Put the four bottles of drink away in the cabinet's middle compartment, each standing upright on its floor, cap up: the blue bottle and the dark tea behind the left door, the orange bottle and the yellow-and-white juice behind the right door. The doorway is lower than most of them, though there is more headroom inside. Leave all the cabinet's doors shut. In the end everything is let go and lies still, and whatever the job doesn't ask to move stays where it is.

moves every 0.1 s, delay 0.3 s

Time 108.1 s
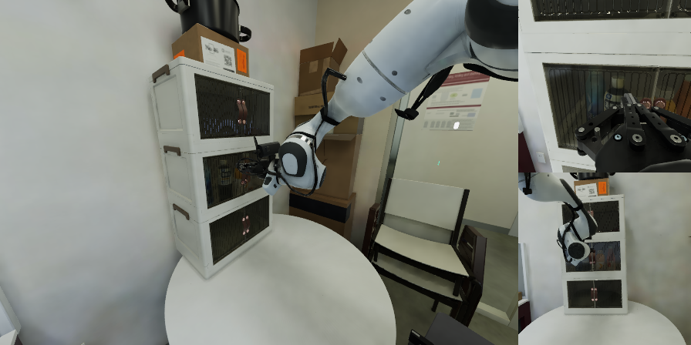C514 R476536422419502558558499581000e575470300

R494494505
R494494505
R494494505
R494494505
R494494505
R494494505
R505498498
R516503491
R531505482499499502540
R543505472500498502540
R550500464500497503540
R554495458501496503540
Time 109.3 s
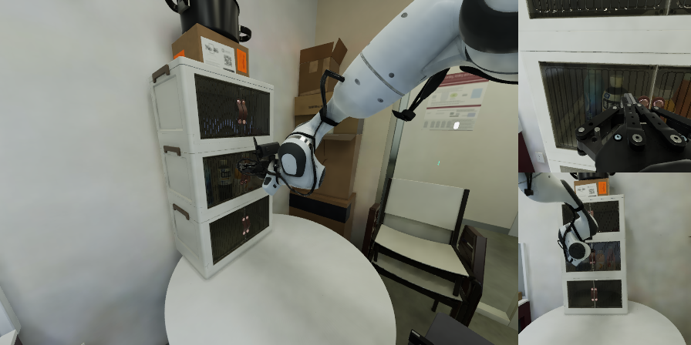C514 R479538422419503559559499581003e576470300

R548491457500495503540
R542490457500495503540
R532489462500495503540
R524489466500496504538
R515489473499496504528
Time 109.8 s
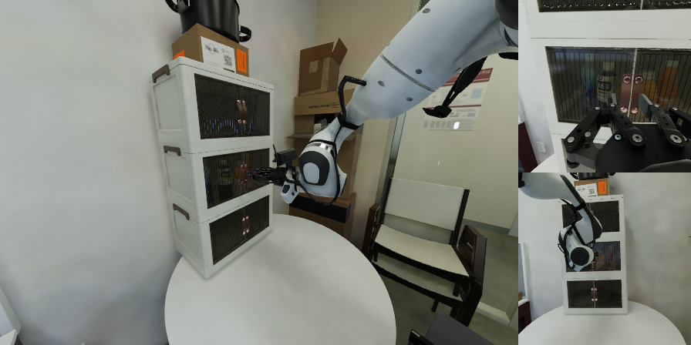C514 R495543416419503558558498582051e580467295

R509489478499497504519
R505489481499497504510
R504489483500497504500
R504489484500497503500
R504489485500497503500
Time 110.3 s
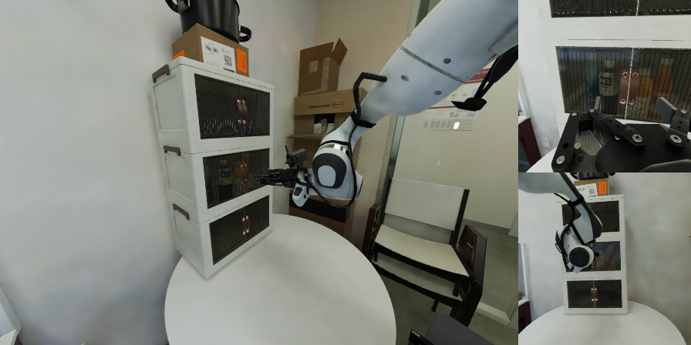C514 R500543411418503557557498582089e583464290

R504490487499498503500
R504492491
R502495494
R500499497
hold
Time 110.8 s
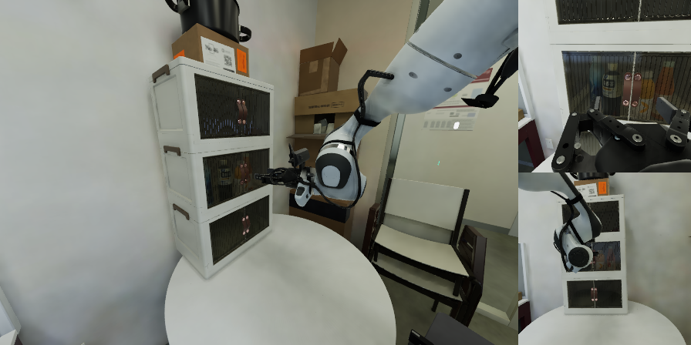C514 R501540408417501555555500583089e584463288

R498502502
R498502503
R499502504
R499502504
R499502504
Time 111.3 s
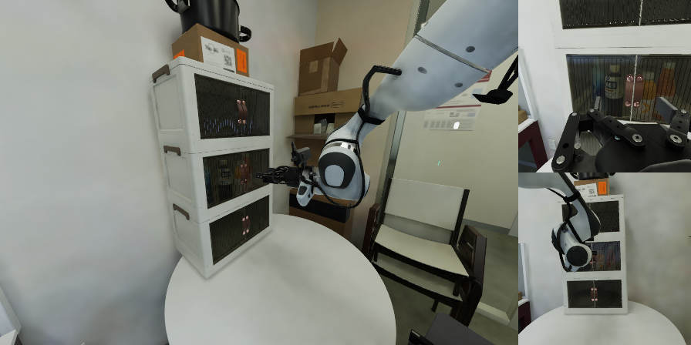C514 R501540406416501555555501584089e584462286

R498502503
R498502503
R498501503
R498501503
R499500503
R499500502
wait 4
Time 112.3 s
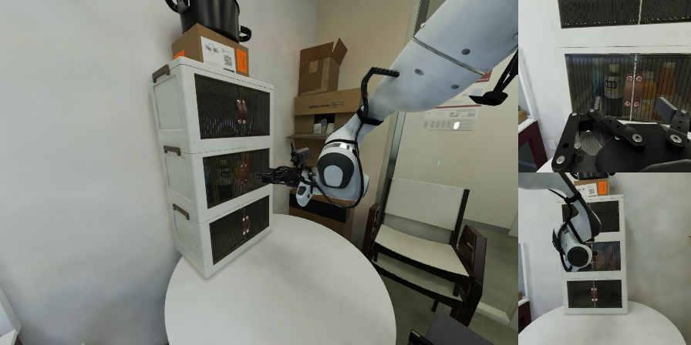C514 R501540407416500555555501584089e584463287

hold
hold
hold
hold
hold
